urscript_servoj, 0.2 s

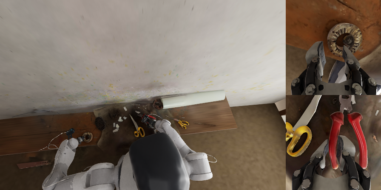R joints -93 -72 60 -95 -78 -22 46, 374 -23 55, 39 53 -75, 80 -60 0, 17. L joints 104 -22 -64 -74 -4 3 -29, 288 578 57, 33 1 -94, 43 -89 14, 37. Camera 66 23 1395, 40 -3 -91, -11 -99 -2
servoj([-1.6159, -1.2512, 1.0550, -1.6551, -1.3653, -0.3837, 0.8108]) # right
rq_move(221) # right
servoj([1.8152, -0.3753, -1.1104, -1.2900, -0.0784, 0.0609, -0.5137]) # left
rq_move(179) # left

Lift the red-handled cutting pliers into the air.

servoj([-1.6187, -1.2482, 1.0669, -1.7009, -1.3496, -0.3825, 0.8398]) # right
rq_move(255) # right
servoj([1.8600, -0.3340, -1.1263, -1.3391, -0.1085, 0.0752, -0.5073]) # left
rq_move(178) # left
